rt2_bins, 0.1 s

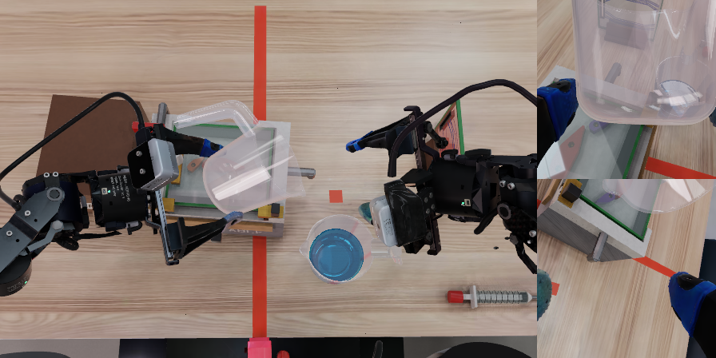R 249 -116 229, 29 73 -62, 76 22 61, 70. L 249 31 212, 21 -94 -25, -97 -23 8, 77. Camera 44 -13 896, 29 0 -96, -1 -100 0

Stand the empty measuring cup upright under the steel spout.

0 128 132 130 131 137 123 96 118 135 127 122 120 124 75
